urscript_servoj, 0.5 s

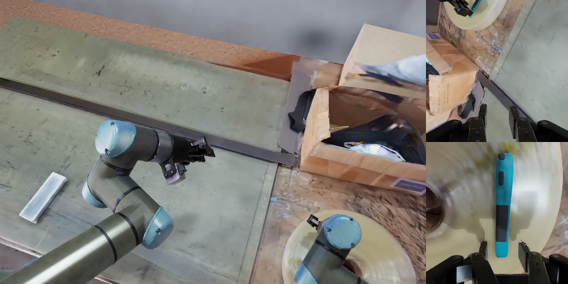R joints 72 -86 141 -166 -92 4, 454 -291 67, 32 -14 -94, 38 93 -1, 44. L joints 65 -103 128 -155 -104 -61, 485 117 296, 46 -48 -75, -35 68 -65, 31. Camera 91 -27 1024, 51 16 -84, 30 -95 0
servoj([1.2507, -1.5041, 2.4664, -2.8906, -1.6069, 0.0670]) # right
rq_move(127) # right
servoj([1.1289, -1.7979, 2.2300, -2.7078, -1.8073, -1.0673]) # left
rq_move(165) # left

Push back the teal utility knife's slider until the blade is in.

servoj([1.2508, -1.7289, 2.3518, -2.5544, -1.6070, 0.0673]) # right
rq_move(167) # left
